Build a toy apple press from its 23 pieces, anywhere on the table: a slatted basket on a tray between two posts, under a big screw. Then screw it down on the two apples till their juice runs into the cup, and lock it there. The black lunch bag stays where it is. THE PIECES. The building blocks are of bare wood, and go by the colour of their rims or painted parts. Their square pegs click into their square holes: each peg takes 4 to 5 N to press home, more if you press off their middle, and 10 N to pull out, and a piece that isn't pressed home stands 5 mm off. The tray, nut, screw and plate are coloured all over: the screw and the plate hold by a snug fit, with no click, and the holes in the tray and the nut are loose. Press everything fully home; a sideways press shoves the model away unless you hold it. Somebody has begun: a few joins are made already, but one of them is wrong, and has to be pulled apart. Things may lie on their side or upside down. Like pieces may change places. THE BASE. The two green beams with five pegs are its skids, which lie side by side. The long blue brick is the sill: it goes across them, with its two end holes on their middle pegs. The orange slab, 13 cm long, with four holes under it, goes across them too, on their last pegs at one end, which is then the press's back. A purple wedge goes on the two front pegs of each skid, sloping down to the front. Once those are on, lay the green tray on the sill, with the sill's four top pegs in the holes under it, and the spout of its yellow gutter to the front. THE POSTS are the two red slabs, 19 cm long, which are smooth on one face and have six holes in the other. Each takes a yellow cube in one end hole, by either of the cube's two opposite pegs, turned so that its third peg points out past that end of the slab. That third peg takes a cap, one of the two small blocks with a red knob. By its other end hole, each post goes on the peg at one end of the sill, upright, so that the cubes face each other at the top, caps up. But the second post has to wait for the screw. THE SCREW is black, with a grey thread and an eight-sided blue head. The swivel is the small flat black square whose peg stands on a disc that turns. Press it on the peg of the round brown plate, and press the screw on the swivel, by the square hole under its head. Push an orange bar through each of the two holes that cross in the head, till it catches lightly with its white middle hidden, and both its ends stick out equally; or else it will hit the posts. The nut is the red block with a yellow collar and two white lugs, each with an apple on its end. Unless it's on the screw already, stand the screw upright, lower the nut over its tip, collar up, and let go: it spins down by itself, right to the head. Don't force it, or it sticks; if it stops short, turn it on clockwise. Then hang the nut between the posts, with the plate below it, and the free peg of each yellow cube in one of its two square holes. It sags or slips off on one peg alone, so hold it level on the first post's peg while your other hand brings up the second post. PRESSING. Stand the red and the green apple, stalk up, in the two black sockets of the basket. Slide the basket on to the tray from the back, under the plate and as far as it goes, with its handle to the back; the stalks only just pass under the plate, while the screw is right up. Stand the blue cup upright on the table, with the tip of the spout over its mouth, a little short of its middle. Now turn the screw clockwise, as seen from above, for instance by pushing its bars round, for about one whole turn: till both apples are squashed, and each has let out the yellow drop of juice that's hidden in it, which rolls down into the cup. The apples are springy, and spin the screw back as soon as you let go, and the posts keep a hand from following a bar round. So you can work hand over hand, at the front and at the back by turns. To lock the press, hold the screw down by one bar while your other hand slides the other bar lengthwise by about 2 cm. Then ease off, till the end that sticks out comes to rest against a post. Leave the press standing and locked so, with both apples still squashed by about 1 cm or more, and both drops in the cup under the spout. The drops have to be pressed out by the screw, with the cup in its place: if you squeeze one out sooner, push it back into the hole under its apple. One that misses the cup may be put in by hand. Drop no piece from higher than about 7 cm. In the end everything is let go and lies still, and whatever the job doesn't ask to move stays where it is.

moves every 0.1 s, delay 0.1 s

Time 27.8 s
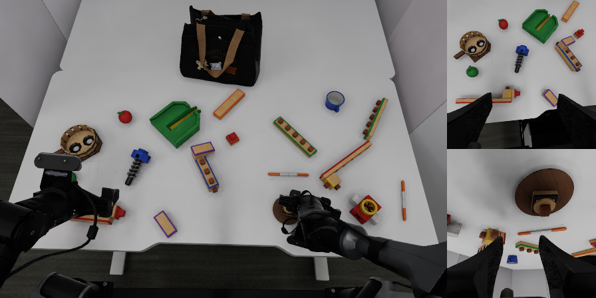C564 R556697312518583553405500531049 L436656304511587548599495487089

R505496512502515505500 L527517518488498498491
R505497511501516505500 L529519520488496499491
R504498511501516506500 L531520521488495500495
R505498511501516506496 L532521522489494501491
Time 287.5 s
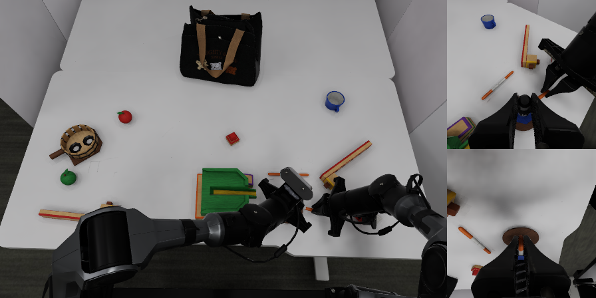C564 R562700304461591511473501404007 L548681309557567547564500423017

R495501502 L491526499498498507490
R494501502 L491526498498498507490
R494501502 L491526498498499506490
R495501501 L491526498497499506490
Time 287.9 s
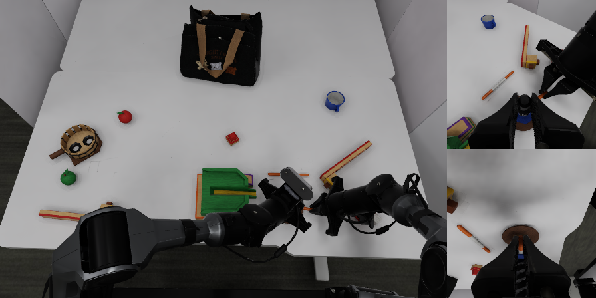C564 R561700305461591512473501404007 L548681309557567547564500423017

R497501501 L491526498497498506490
R497501501 L491526498497498507490
R498501501 L491526498498498507490
R498501501 L491526499498498507490
R498501501 L491526498497498506490
R498501501 L491526498498499506490
R498501501 L491526498498499507490
R498501501 L491526498497498507490
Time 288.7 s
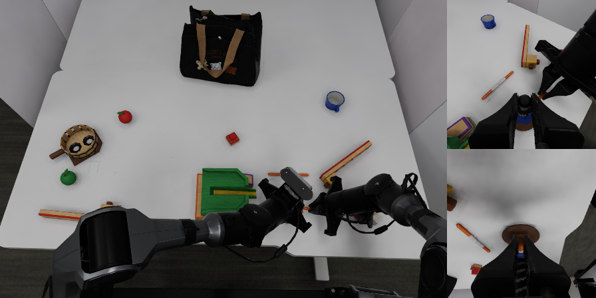C564 R560700305461591512473501404007 L548681309557567547564500423017

L491526498497498507490
L491526499498498507490
L491526498498498506490
L491526498497498506490
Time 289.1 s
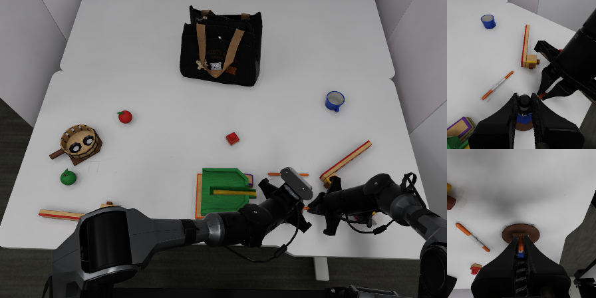C564 R560700305461591512473501404007 L548681309557567547564500423017

R499501500 L491526498497498506490
R499501501 L491526498497498507490
R498501500 L491526499498498507490
R497501500 L491526499498498507490
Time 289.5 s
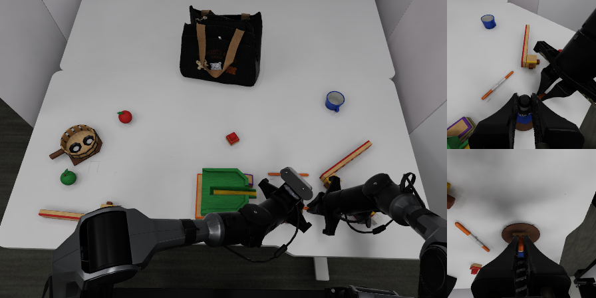C564 R559700305461591512473501404007 L548681309557567547564500423017

L491526498497498506490
L491526498497499506490
L491526498498499507490
L491526499498498507490
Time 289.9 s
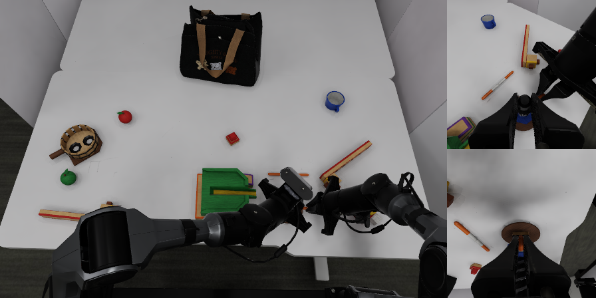C564 R559700305461591512473501404007 L548681309557567547564500423017

L491526499498498507490
L491526498498498507490
L491526498498499506490
L491526498497499506490
L491526498497498506490
L491527498497498507490
R501500500500500500514 L491527499498498507490
R501500500500500500514 L491526499498498507490
R506489498500500500510 L491526499497498506490
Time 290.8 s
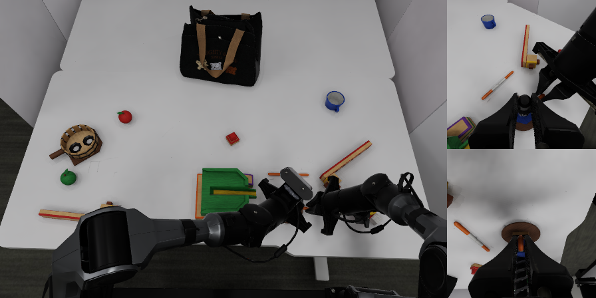C564 R559700305461591512472501404015 L548681309557567547564500423017

R511478496 L491526498498499507490
R513474503500497498500 L497513499499500504490
R515475510500494497500 L501500500500502501490
R512489523500492495506 L503494497500507502490
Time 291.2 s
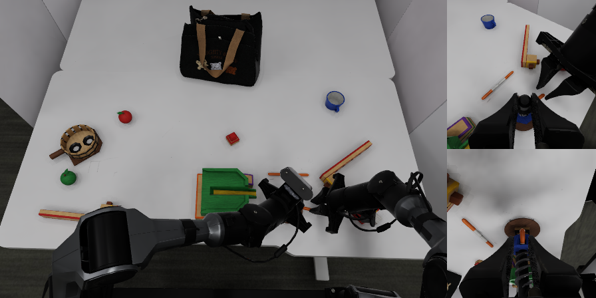C564 R561695306461591512471501404020 L548681309557567547563500423017

R508501531499490494506 L505488494500511503490
R505508529499490494500 L505486494499512502490
R504510530499490494505 L505481494500513500490
R504511534499489494505 L505475496502514498490
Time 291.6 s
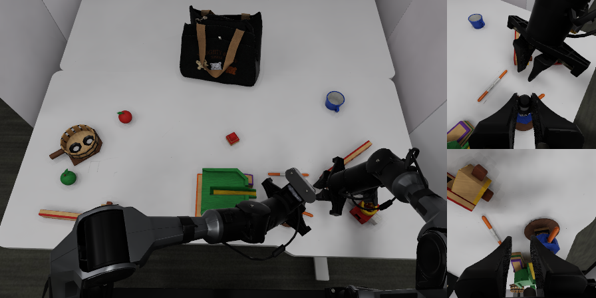C564 R563696316465593509479501402027 L549681306560570539554501416017

R504510533500490494500 L506473497503513497490
R504511534499489494500 L507471496503514496490
R504512534499489494500 L508470496504515496490
R505510531499490494500 L508470497504515496490
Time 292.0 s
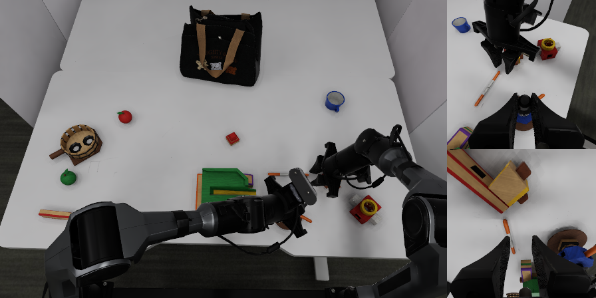C564 R564700328469595505489502401030 L549680304563572530540503408017

R505505518499493496500 L507474497504516498490
R504501506499495497500 L506477497503518500490
R503499499499496498500 L504481496502520500490
R503498498499497499500 L502486495500522500490
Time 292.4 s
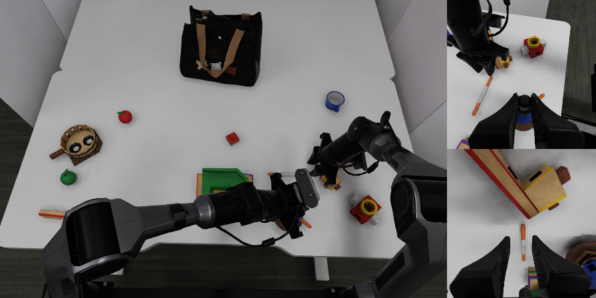C564 R565703335472596503494502400030 L549678302566573518521505402017

R503498498 L502490495499522497490
R503498498 L502492495498523495490
R503498498 L503493495498520493490
R503497499 L504493495498518492490
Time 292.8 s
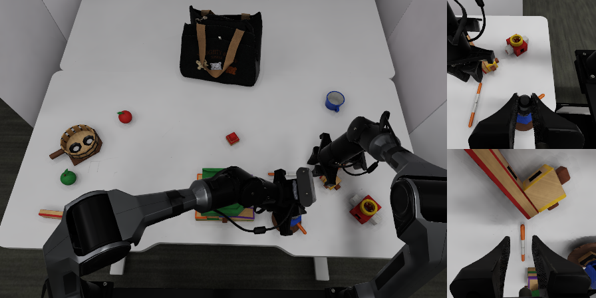C564 R565703334472596503494501400030 L548678300568573500497502400017

R503497498 L505495496499513492490
R502498499 L505497497499509493490
R502498499 L504498498500506495490
R503497499 L503500498499503496490
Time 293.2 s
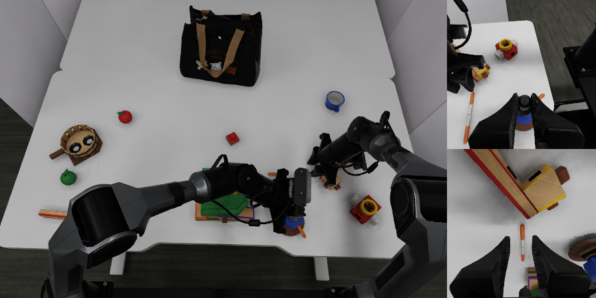C564 R565703334472596503494501400030 L549680299571569490484501401017

R503497499 L502501499499502497490
R503497499 L502501500
R503497499 L502502500
R503497499 L502502500
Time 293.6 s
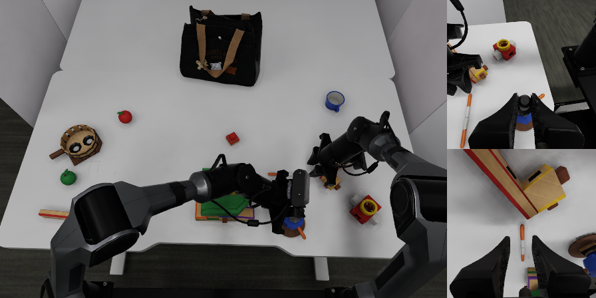C564 R565703334472596503494501400030 L549681299572568488483501402017

R502497499 L502502500
R502498499 L502502499
R502498500 L501502499
R502498500 L501502499
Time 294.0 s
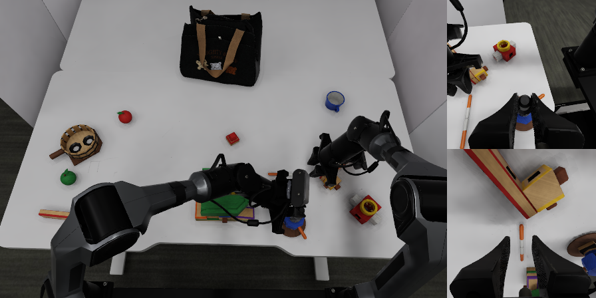C564 R565703334472596502495501400030 L549681299573567488483501402017

R502498500 L501502499
R502499500 L501502500
R502499500 L501502500
R502499500 L501502499
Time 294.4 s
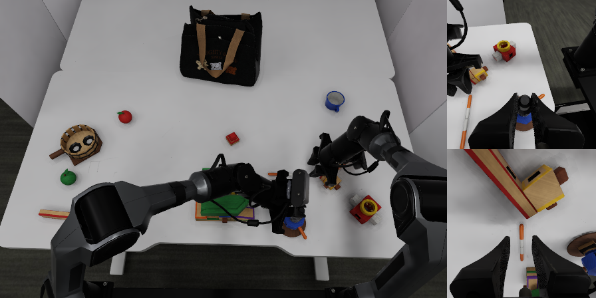C564 R565703334472596502495500400030 L549681299573567488483501402017

R502499500 L501502499
R502499500 L501502499
hold
L501502500
hold
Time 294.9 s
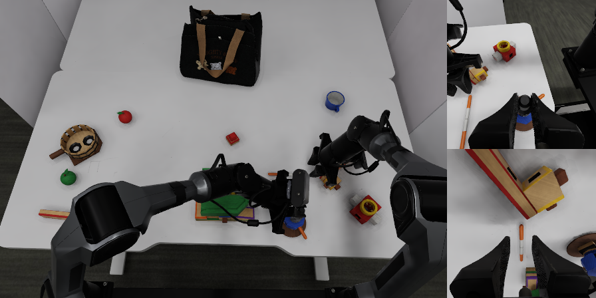C564 R565703334473596501496500400030 L549681299573567488483501402017

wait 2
R499507500
R497513500
R496517500
R496515499
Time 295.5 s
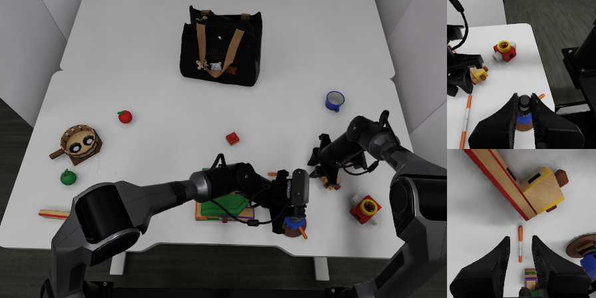C564 R565704334473596500498500400030 L550681299573567488483501401017

R496514500
R495512500
R495513500
R495513499
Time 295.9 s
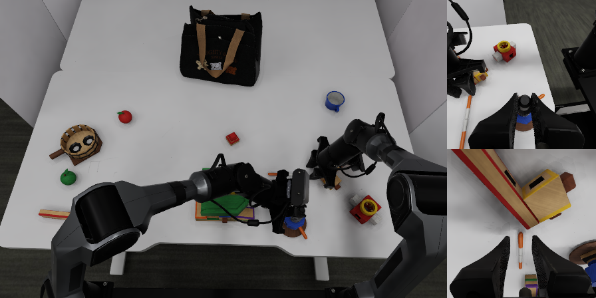C564 R565707334473596500498500400030 L550681299574567488483501401017

R495513499
R495513499
R495511499
R496508499
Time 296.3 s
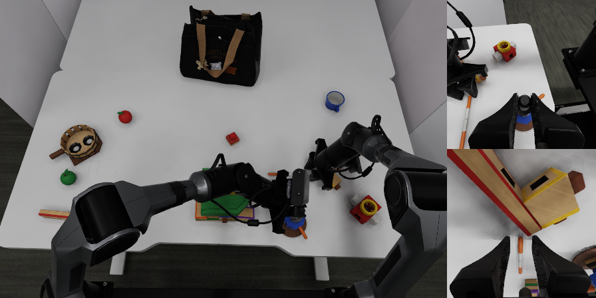C564 R564710334473596500498500400030 L550681299574567488483501401017

R496505499
R497504499500501500490
R497504499500501500490
R497504500500501500495
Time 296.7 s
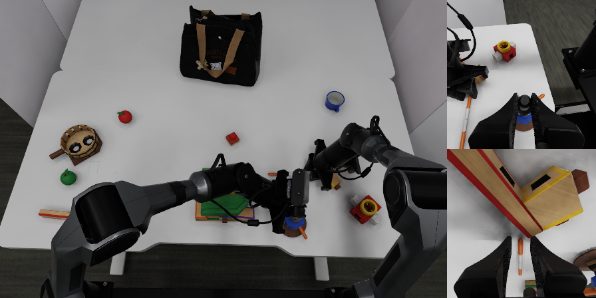C564 R564711334473596501498500400023 L550681299574567488483501401017

R497504499
R497504499
R497504500
R497504500500501500480
R498503500500501500480
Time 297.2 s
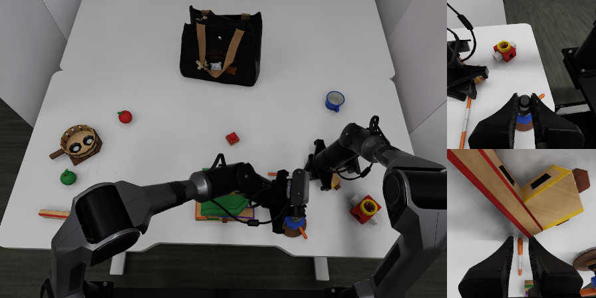C564 R564711334473596500498500400014 L550681299574567488483501401017

R498503500500501500494
R498503500500501500494
R498503501501501500494
R498503501
R498503501
R498503500
R498503500
R498503500
R497503500
R497503500
R498503500
R498503500
R498503500
R498503499
R499503499
